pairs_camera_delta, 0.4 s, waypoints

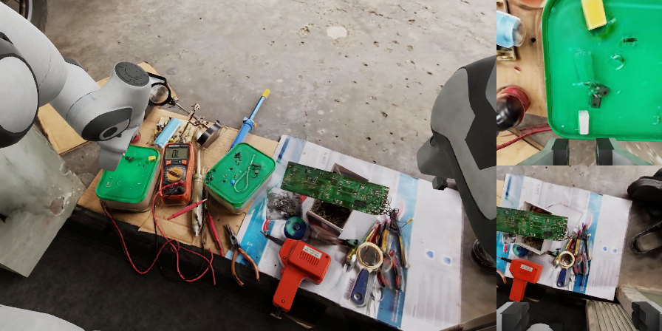R 345 34 539, -3 55 83, 98 16 -8, 78. L -346 -51 919, -41 47 78, -9 83 -55, 20. Camera 840, 0 -55 -83

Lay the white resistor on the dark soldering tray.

R: position x=-1 y=+1 z=+1 rotation rx=-0.1 ry=-0.1 rz=+0.0 | L: position x=+0 y=+8 z=+16 rotation rx=+0.0 ry=+0.1 rz=-0.1 grip=+1
